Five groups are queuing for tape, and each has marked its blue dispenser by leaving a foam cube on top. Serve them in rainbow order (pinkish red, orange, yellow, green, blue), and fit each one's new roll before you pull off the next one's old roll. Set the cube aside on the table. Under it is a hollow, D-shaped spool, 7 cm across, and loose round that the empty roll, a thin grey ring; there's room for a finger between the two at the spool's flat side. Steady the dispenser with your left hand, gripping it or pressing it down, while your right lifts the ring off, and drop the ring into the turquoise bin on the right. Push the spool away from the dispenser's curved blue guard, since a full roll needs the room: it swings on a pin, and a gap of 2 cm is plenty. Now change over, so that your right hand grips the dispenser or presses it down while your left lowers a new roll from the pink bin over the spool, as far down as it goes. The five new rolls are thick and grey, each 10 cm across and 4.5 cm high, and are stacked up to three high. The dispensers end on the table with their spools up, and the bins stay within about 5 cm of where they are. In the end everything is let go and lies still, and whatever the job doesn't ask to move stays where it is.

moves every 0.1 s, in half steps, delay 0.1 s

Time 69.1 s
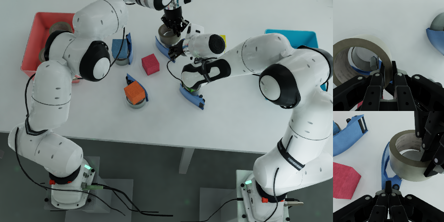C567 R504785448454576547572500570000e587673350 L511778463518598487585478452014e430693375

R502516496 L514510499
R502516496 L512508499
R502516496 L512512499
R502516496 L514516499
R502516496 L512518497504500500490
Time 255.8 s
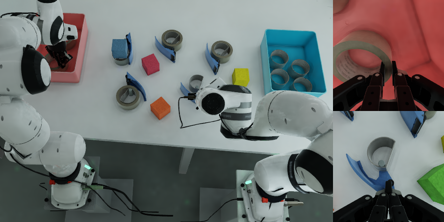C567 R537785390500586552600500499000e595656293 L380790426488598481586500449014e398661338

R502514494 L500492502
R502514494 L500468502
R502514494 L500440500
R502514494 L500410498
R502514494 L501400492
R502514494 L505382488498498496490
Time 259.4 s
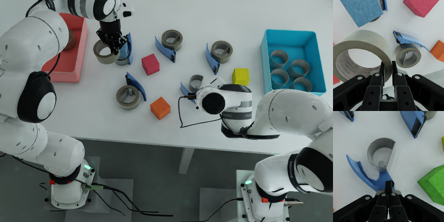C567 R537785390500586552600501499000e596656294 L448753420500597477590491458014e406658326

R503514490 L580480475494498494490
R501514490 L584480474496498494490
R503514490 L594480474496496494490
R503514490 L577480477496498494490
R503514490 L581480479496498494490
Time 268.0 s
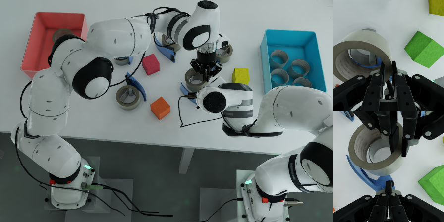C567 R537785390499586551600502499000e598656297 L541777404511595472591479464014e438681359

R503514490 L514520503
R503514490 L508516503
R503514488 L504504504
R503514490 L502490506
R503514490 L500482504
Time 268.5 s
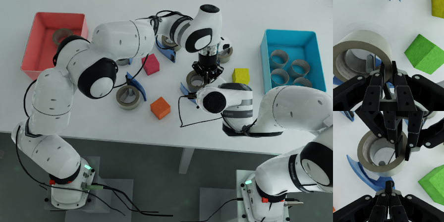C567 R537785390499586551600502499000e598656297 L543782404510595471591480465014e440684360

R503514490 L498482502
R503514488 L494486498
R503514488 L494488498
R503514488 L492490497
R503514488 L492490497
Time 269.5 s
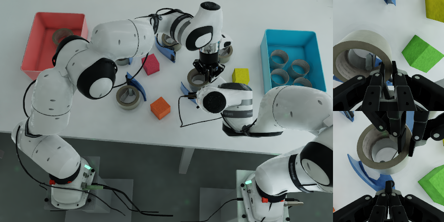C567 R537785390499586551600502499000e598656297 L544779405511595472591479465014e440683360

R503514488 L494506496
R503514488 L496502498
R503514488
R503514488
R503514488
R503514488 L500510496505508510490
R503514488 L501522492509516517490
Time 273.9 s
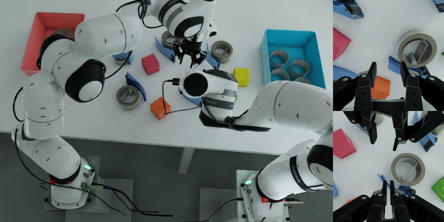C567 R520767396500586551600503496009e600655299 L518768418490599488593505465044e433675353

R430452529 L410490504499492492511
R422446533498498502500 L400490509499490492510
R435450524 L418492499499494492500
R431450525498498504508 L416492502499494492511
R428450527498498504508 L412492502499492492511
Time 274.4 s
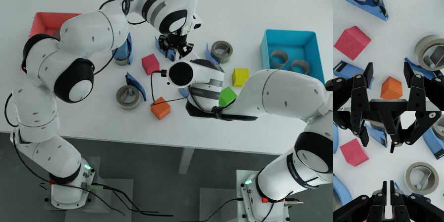C567 R509763403500586551600503495009e594656306 L504766423491599490596505471055e426670350

R420446531498498504508 L402492507501490490510
R435450522 L420496501499494490500
R431452525 L416496502499494490511
R427450525496500504500 L414496502501492492511
R418446530496500506500 L406496506501492492510
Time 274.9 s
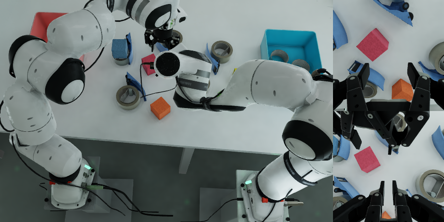C567 R499760409499586551600504495017e588658314 L491764429493599492597505478071e421666346

R431450523 L424498499501494490500
R435454518 L420498499501494490511
R439456516 L418498501501492490511
R437454516 L408500504501490490510
R449454509 L426500497501494490500
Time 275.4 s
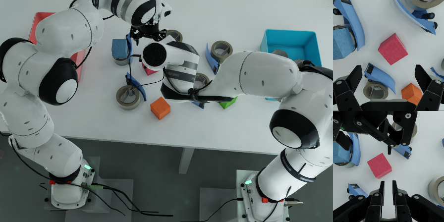C567 R489758415498586550600505494017e583660321 L477763435494600495599505485087e416664343

R462456503 L424502499501494490500
R478458497 L420504499501492490500
R486456493 L410504506503492490500
R489454491 L428504499501494490500
R491454489 L428508497501494490500
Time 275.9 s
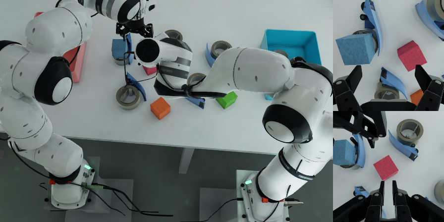C567 R484758417498587550600506494017e580662324 L463763441495600497600505492088e413663342

R493460488 L432512497501494490500
R501468488 L434514496503494490500
R507478491 L437514494503494490500
R510490493 L449510489501496492500
R508500495 L463514482501498492500
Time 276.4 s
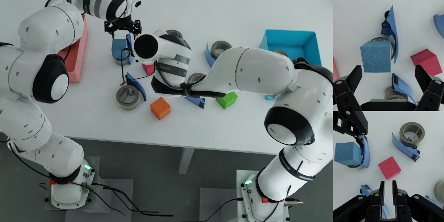C567 R482752417496587550600507495017e580662323 L452765446496600499600504497088e410662341

R508506495 L473518480501500492500
R506510496 L478522477501500492500
R506506496 L480524477499502492500
R504502498 L481522479499500492500
L481522481499500492500
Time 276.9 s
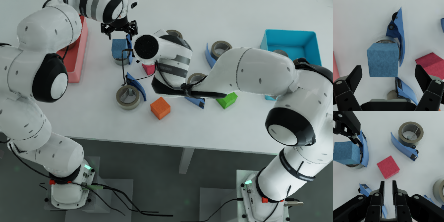C567 R483753416497587549600506495017e581661322 L448767446496600500600504500088e409662341

L481524483499500492500
L483522483499502492500
L487518481499502492500
L491514483499502492500
R498502502 L491510483499502492500
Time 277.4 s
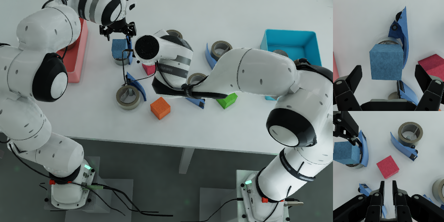C567 R483752416497587550600506495017e581661322 L447770447497600500600503500088e409662341

L491510483499502492500
L491510481499502492500
L493506482500502494500
L495500484
L497494486
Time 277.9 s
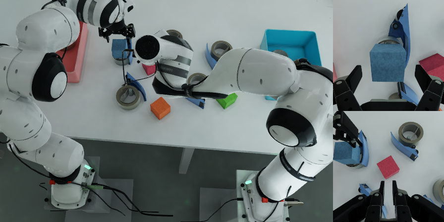C567 R483752416496587550600507496017e581661322 L446772446499600500600501500088e409662341

L501492492
L502494496
hold
L504502502
L502504502
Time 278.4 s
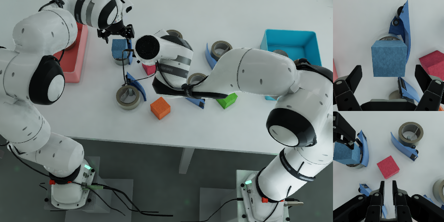C567 R483752416496587550600507496017e581661322 L445770444500600500600500499088e408661338

L502504504
L500504504
L500504504
L500504504
L502504504
L502504504
L502504504
L502526504
L500548504
L500566504
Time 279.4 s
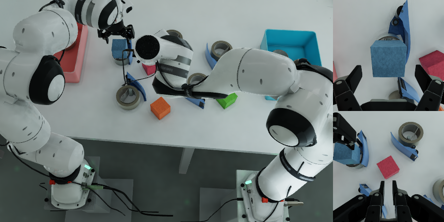C567 R483752416496587550600507496017e581661322 L446771444500600500600500499088e408661339

L500576502
L500556502
L500532502
L500510504500500500460
L500498504500500500460
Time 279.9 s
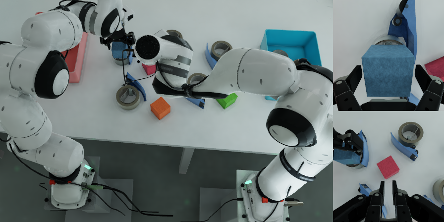C567 R483752416496587550600507496017e581661322 L446782444500600500600500499087e409663344

L500496502500500500460
L500496502500500500460
L500496502500500500460
L500496502500500500460
L500496502500500500460
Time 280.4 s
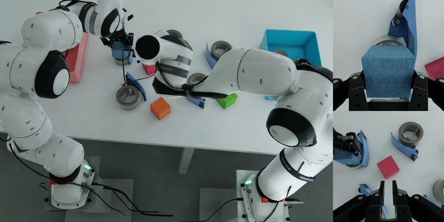C567 R483752416496587550600507495017e581661322 L446782444500600500600500499061e410663344

hold
hold
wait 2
L500472498
L500442498
L486428473
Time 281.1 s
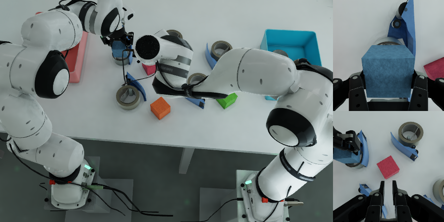C567 R483752416496587550600507495017e581661322 L446781445500600500600500499061e409663343

L474424446
L470438434
L460466416
L455494403
L451512393
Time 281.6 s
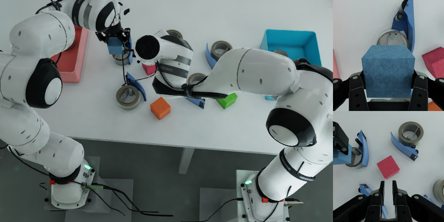C567 R483753416496587550600507495017e581661322 L443770440500600500600500500061e407660334

L451524393
L451530397
L453534401
L456542407
L458548411
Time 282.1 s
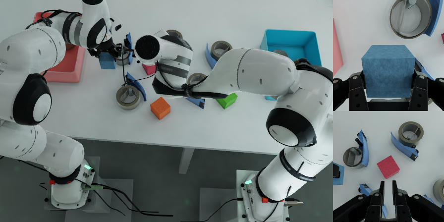C567 R483753416496587550600507495017e581661322 L435776423498600498600502500061e403658323

L460552416
L469560432
L477564449
L486564467
L493562480
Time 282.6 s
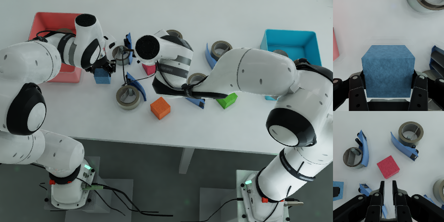C567 R483753416496587550600507495017e581661322 L429787412499600499600501500061e401657317

L497544490
L500530496
L500520500500502498521
L500512500500502498521
L500510502500502498521
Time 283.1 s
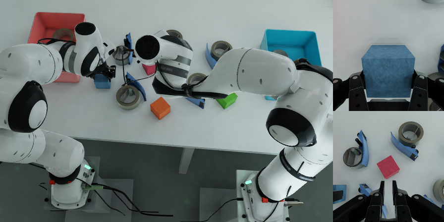C567 R483753416496587550600507495017e581661322 L428792410499600499600501500064e401657318

L500510502500502498514
L500510500
L502508500
L504506498
L504502498
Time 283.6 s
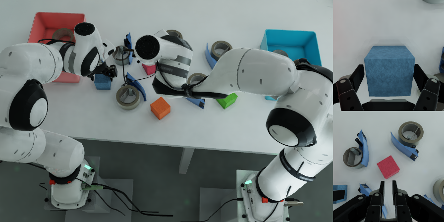C567 R483753416496587550600507495017e581661322 L428793410500600499600500499082e402657319

L504500498
L504498498
L504498498
L504498498
L502470498
L502444498
L500414502498496498500
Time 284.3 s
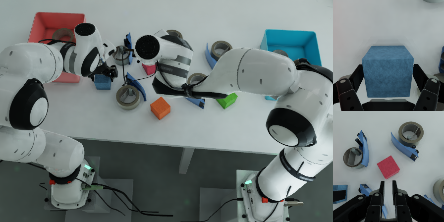C567 R483752416496587550600507495017e581661322 L428794410500600499600500499082e401658319

L500390500496492498500
L509390517487482493500
L516402531479472489500
L523424551473464486487
L528444566469460486487
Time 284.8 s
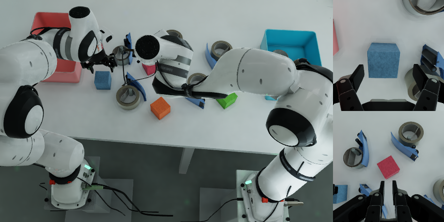C567 R483752416496587550600507495017e581661322 L431778413506600494600494507082e400657316

L531466578465458488474
L534480586463458490486
R475504518 L534490592461458491473
R452510533 L534490594461458489485
R431518549 L528492586463462490473
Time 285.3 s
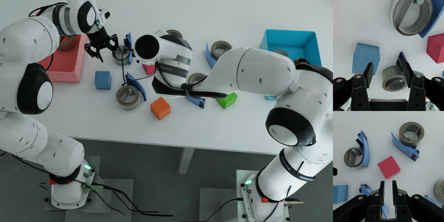C567 R482752416496587550600507496017e580662324 L438771425521596480594486532048e403659331

R420528555 L521490579467466492485
R416534556 L517488569470468494487
R414536556 L516488563472468494486
R413536552 L516486561471470492486
R415532550 L516488559471470492487
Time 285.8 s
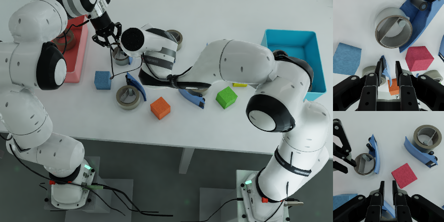C567 R469757426495587549600508496017e571670334 L444771438534589470584485552021e406665349

R415534550 L514490559471470492486
R415534552 L514494561472470494486
R417534552 L514494561472472494487
R417538552 L514496561471472492500
R417542552506498498500 L514498561471472492500
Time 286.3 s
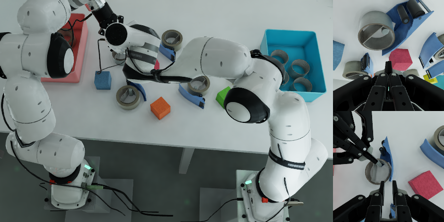C567 R455765435495588548599509494017e559683344 L449770448546582466573487567000e407672360

R419542549506496496500 L512500559471472492500
R423546545506496496500 L512504557471472492500
R430544539504494494500 L509506551471474492500
R438540534504494494500 L507508544474478494500
R446532528506494496500 L505506538476480496500
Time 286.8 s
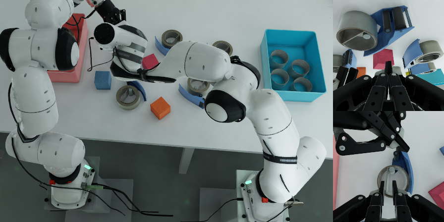C567 R444775443496587548599509492017e549700350 L454772458557574464560491579000e407680371

R455518519506494496500 L500500528480486497500
R464514508506492496500 L497502518484488497500
R474510502506492494500 L495504510486490499500
R480508497504492494500 L492506507486492499500
R484506495504492494500 L492508505488492499500
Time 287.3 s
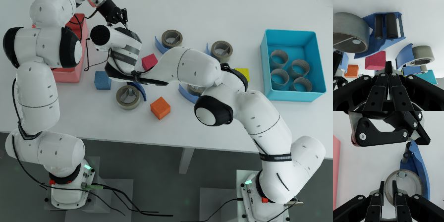C567 R439782447495587549599510492017e544712352 L456775462562570464555495583000e407685376

R484506493504492494500 L492508507488492499500
R483506491506492494500 L492508507488492499500
R483506491506492494500 L493510509488492499500
R483502491506490494500 L493506509490492499500
R484496493506492496500 L493500509490494501500
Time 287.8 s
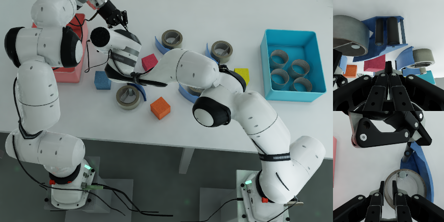C567 R439785447496588548599509492017e543715352 L456779462563568463553497585000e407686377

R484490493506492496500 L493494509492494501500
R482488493506492496500 L493490509492494501500
R482488493506492496500 L492490507492494501500
R482488493506492496500 L492490507492494501500
R486492493504492496500 L492492505494496500500
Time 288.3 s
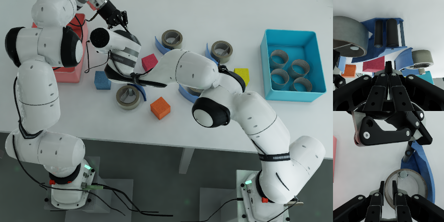C567 R439785447496587549599509492017e542716352 L456779463564568463552498586000e407687378

R492494495504494496500 L492496501
L494498498
R504500502 L498500496
R504500504 L500502496
R504500502 L500502496
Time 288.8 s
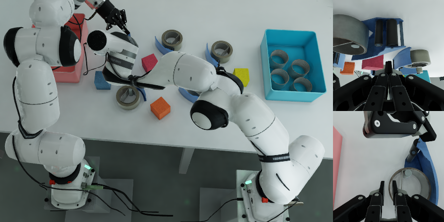C567 R437785446496586551600507496017e541717351 L455778464565566463550499587000e405688379

L498502496
L496502498
L496502498
L496502498
L496502498
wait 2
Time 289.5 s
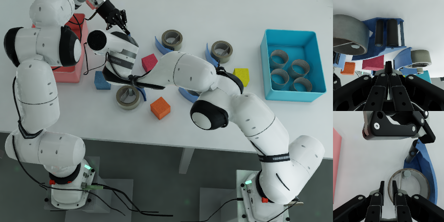C567 R437784446496586551600507496017e541717351 L455778464565567463550500586000e406688379

hold
hold
R500500500498500500506 L500510500
R500500500498500500506 L500520500
R500500500498500502506 L500528500
L500526502
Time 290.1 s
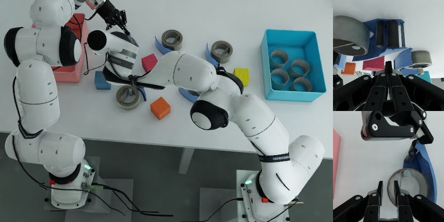C567 R437785446497586551600506496023e541717351 L455779463564567462551500586000e406688379

L500528504
L500526504
L500522506
L501524508
L501526510
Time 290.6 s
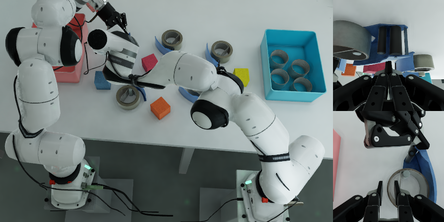C567 R438785446496587550600507495023e541717351 L455782463564566461551502586000e406690380

L501524510506500500500
L501520510506500500500
L503516508506502500500
L503516508506502500500
L503516508506502500500
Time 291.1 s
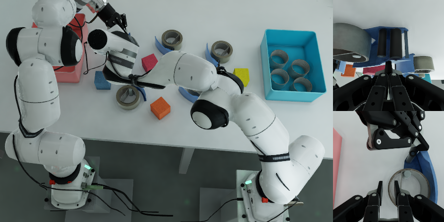C567 R437784446496586550600508496023e541717351 L455784463564566461551502586000e406690380

L503516508506502500500
L503516508506500500500
L503516508
L503516508
L501516508
L501516508
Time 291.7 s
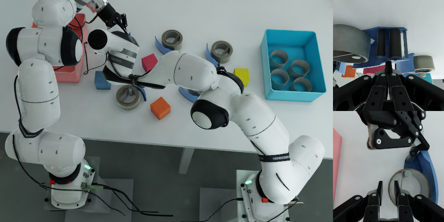C567 R437785446496586550600508496023e541717351 L455784463564566461552501586000e406690380

L501516508
L501516508
L501516508
R500506498 L500516506
R498512498 L500516506
R498522500 L500516506
R498530500 L500516506
R498536502 L500516506
R498538504 L500516506
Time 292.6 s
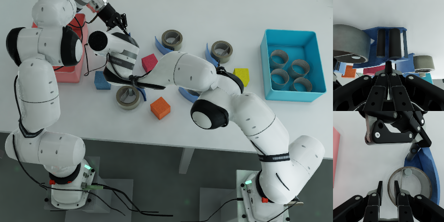C567 R437787446496587549600507496023e541717351 L455784463564566461552501586000e406690380

R498538506 L500516506
R498540506 L500516506
R498530506 L500516506
R499518508 L500516506
R499508508504506500477 L500516504
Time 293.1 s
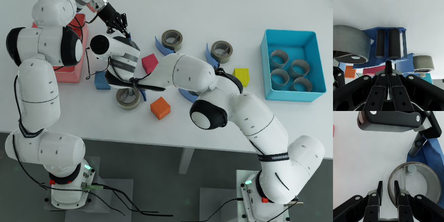C567 R437793445495587548600507498023e541719352 L455784463564567461552500586000e406690380

R499502510504506500477 L500516504
R499500510504506500478 L500516504
R496500506504506502493 L500516504
R496504504504504500494 L498516504
R496504504504504500494 L498516504
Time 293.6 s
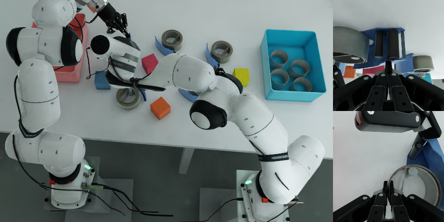C567 R437793446495587549600507497006e541720352 L455784463564567462551500586000e406690380

R496504502 L498516504
R496504502 L498516504
R496504502 L498516504
R498504500 L498516504
R500482500 L498516504
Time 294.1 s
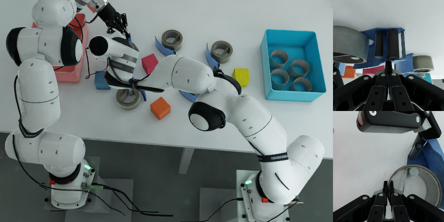C567 R437793446496586550600507495006e540721351 L455784463564567462551500586000e406690380

R502460500 L498516504
R502436500 L498516504
R502416500 L498516504
R504402498 L500516502
R508394495 L500516500
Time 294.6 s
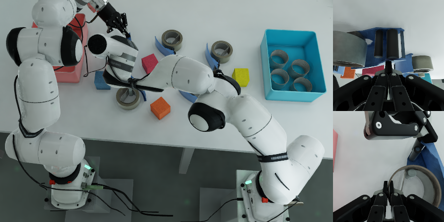C567 R436789447496586551599508494006e540721351 L455784464564567462551500586000e406690380

R510416493496496498494 L500516500
R509442491496494496494 L500516498
R509464491494492496494 L500516498
R509478489494492496494 L500516498
R509480489494492496494 L500516498
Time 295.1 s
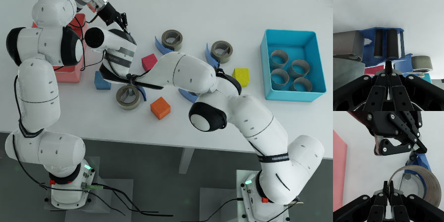C567 R436779448496585553599509492006e540718350 L455784464564567462551500586000e406690380

R509480489494492496494 L500514498
R509482489494494496494 L500514498
R509486489494496498494 L500514498
R507494489494498498494 L500514498
R507502491 L500514498
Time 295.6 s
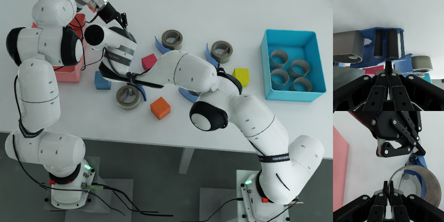C567 R436776447496586552600508495006e540717350 L455784464564567462551500586000e406690380

R506506496 L500514498
R502506498 L500514498
R500504500 L500514498
L500514498
L500514498
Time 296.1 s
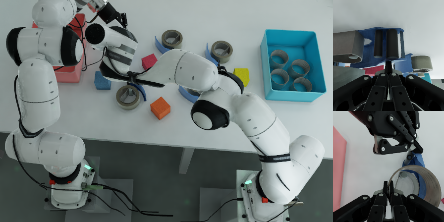C567 R437777446497587550600506496006e541715350 L455784464564567462551500586000e406690380

R496498502 L500514498
R496498502 L500514498
R496498502 L500514498
R496498502 L500514498
R496498502 L500514498
L500514498
L500514498
R516478503 L500514498
R536456504 L500514498
R566452504 L500514498
R592456500 L500514498
R608464493 L500514498
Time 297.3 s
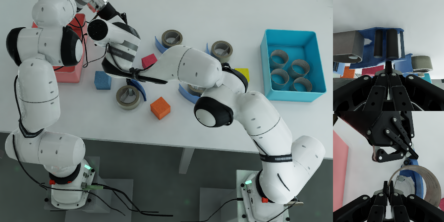C567 R440772449495586551600508496006e544709351 L455784464564567462551500586000e406690380

R589482484 L500514498
R591490478 L500514498
R593494476 L500514498
R601494479 L500514498
R583496482 L500514498
